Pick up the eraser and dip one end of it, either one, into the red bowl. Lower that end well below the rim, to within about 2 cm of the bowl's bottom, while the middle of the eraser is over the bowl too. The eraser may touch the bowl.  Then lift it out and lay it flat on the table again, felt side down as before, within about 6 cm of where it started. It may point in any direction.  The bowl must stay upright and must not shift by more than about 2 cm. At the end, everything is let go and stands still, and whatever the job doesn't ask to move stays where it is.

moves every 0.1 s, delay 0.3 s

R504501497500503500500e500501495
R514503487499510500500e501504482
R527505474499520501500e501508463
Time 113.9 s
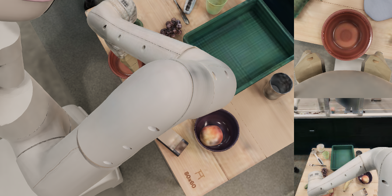C572 R482768373501600509563506423141e522647296

R537507461498529502500e499511445
R543508448498536502500e494513432
R543509439498540502500e487515424
R539510430498543502500e478517419
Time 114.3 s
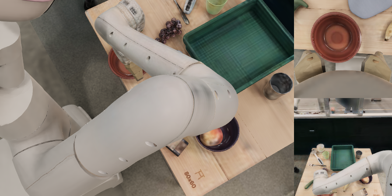C572 R491770364502600507541505409141e521650284

R532510427498544502500e471517420
R525509428498542502500e464516425
R517508433498538502500e461515434
R510506442499533502500e462513445
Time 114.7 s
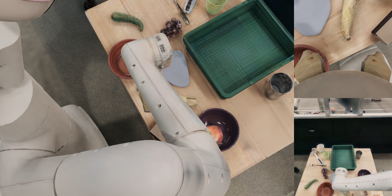C572 R508774337502600502482503402141e513655255

R504505456500525501500e467510459
R502503474500515500500e479506476
R500501490500506500500e492503491
R499500498
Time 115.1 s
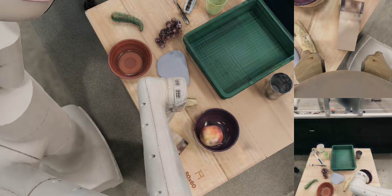C572 R514776312501600500437500422141e500660232

hold
hold
hold
R504502498500500500460
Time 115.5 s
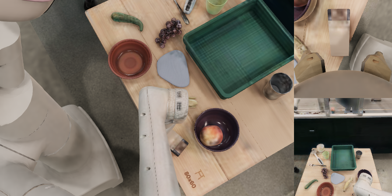C572 R514776310501600500435500424141e497661228

R508504496500500500460
R511505495500501500460
R511505495500501501474
R511506496500500501487
R510507496
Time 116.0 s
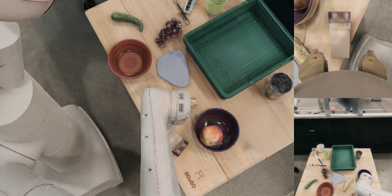C572 R516778309501600500435500424096e497662228

R509508497
R508510497
R506511499
R504512499
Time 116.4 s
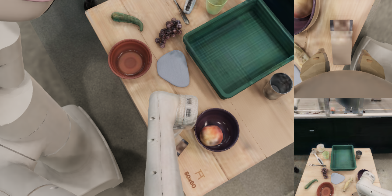C572 R520780307500600499434500424083e498664228

R503512500
R502513500
R501513501
R500513501
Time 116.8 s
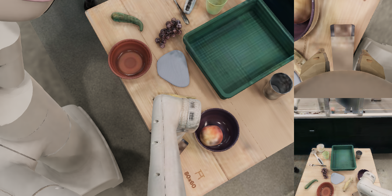C572 R522785306500600499435500424083e501667227

R500511501
R500509500
R500505500500500500460
R500502501500500500460
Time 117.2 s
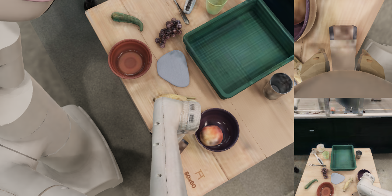C572 R522789307500600500434500424083e503670228

R500501501500500500471
R500501501500500500478
R500501500500500500479
R500501500500500500479
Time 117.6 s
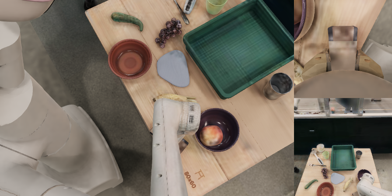C572 R522791307500600499434500425062e504671228

R500495500
R499490500
R500486501
R500485500
R499485500
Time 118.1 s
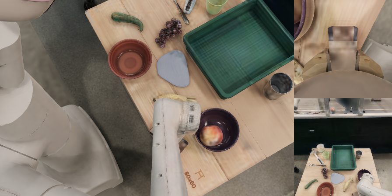C572 R522789307500600500434500425062e503670228

R499486500
R498486501
R498486502
R498486502
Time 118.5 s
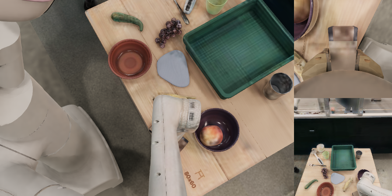C572 R521784307500600500434500425062e501666228

R497487502
R496487502
R495487503
R497492501
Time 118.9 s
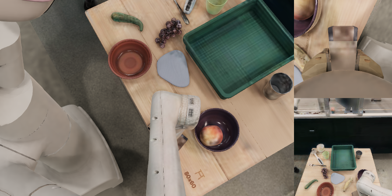C572 R520779308500600500434500425062e498663228

R500497500
hold
hold
R496498518503500502490e508503506
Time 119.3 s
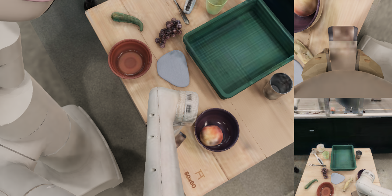C572 R519776309500600500434500425062e498662229

R484496566512499507490e531512523
R463490621522498515490e556525546
R439480649525498523490e569534566
R457485592515498516490e543522545
R450479580512497517490e536521548
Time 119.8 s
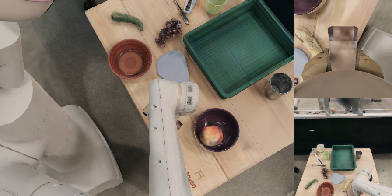C572 R512774334489598516434505425062e507665237

R438472587512500522490e537524556
R443473574510498518490e531521552
R476489528504499507490e512509522
R496497506
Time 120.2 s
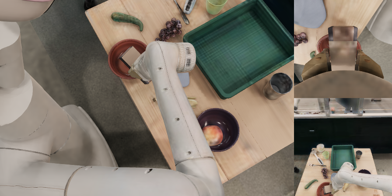C572 R488765375462585536434502425062e524674255

hold
hold
hold
R501510500e504513501
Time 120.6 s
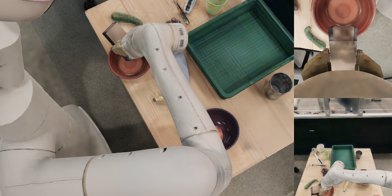C572 R482763382457581538434500425062e531684265

R502535500e511542501
R499554500e515565501
R496547500e510557501
R497521500e504528501
R500504500
hold
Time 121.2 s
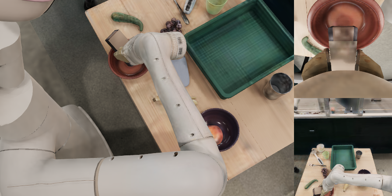C572 R482779382456581538434500425062e533695265

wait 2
R501489500e499487501
R502465500e494458501
R502446500e487434501
R501453500e487443502
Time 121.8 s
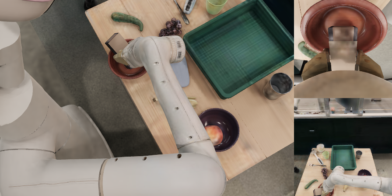C572 R482778382456581538434500425062e533694265

R500479500e493473502
R499496500
R498500500
hold
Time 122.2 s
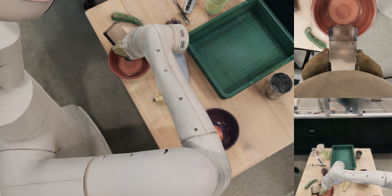C572 R483762382456581539434500425062e529679264

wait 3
R511506487498500496490e496496491
R540519452493500487490e481486467
R571531406486501477490e461475439
R583533368480502472490e442467424
R573524351476503474490e432465427
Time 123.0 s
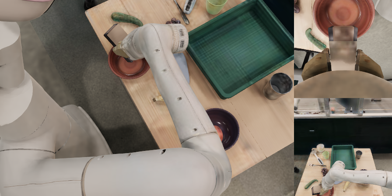C572 R493767369467589532436504424062e521673254

R551512361476504481490e435469443
R527503406483503489490e455480466
R509500460493502496490e480492486
R501500492
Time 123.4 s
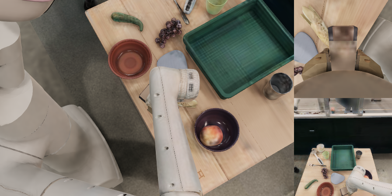C572 R518775319497600505435502424062e506665235

hold
hold
hold
R504513497e506517494
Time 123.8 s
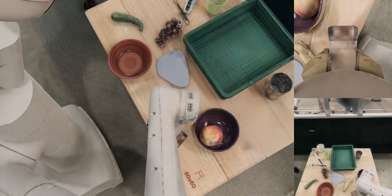C572 R520775310500600499434500425062e499665228

R510537493e515549485
R509545493e516559484
R502526497e508534491
R500506499
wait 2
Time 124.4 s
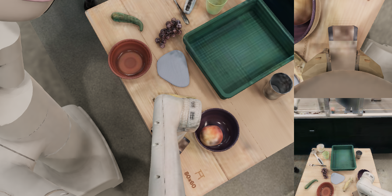C572 R523788307500600499434500425062e502676224

hold
R501503500
R501507501
R500507501
R500505501
R500503500500500500522
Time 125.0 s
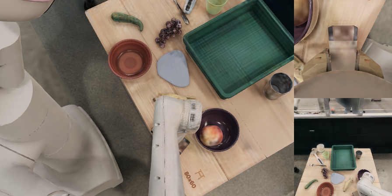C572 R523789307500600499434500425062e502678224

R500502501500500500522
R500501501500500500517
hold
hold
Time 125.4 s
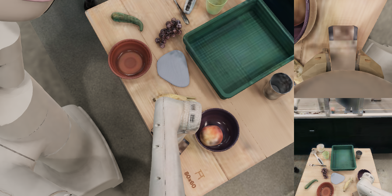C572 R523790307501600499434500425080e503679224

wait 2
R500495501
R499489501
R499485500
R499485499
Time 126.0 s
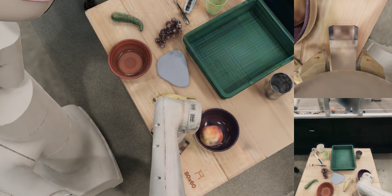C572 R523789308500600499434499425082e502678224

R497485500
R496485501
R495485501e493484502
R495486501e493483503
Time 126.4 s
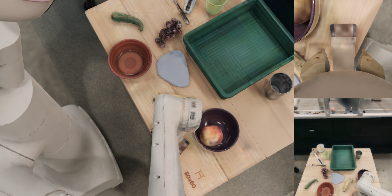C572 R522784308500600499434500425082e501675224

R495487502
R493487503
R492488503
R492488502
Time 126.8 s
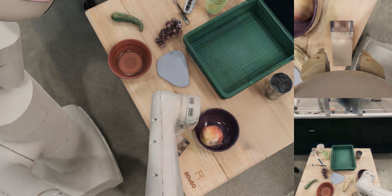C572 R520779309500600499434500425082e499670225

R495493501
R498497499
R499499498
hold
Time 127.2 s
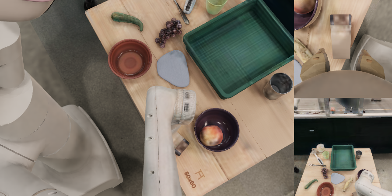C572 R518775310500600499434500425082e497668225

hold
hold
hold
hold
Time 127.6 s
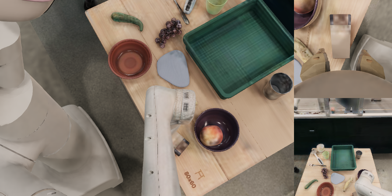C572 R517775310500600499434500425082e497668225

hold
hold
hold
hold
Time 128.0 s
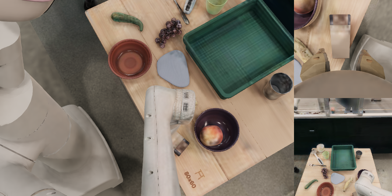C572 R517775310500600499434500425082e497667225

hold
hold
hold
hold
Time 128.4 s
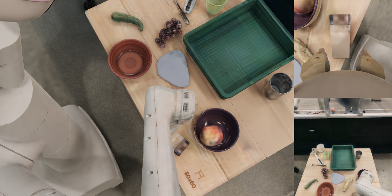C572 R517775310500600499434500425082e497667225

done
